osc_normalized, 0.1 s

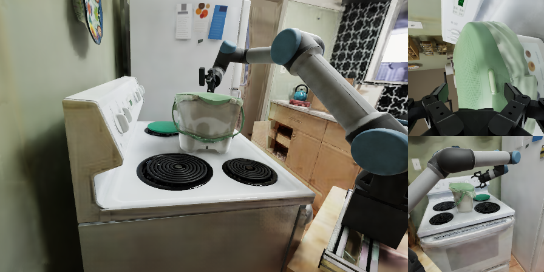R 680 110 234, -44 82 -36, 17 -32 -93, 85. Camera 91 807 321, 61 -73 -32, -74 -66 10

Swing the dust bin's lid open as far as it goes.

[-0.011, 0.007, 0.018, 0.000, 0.000, 0.000, -1.00]
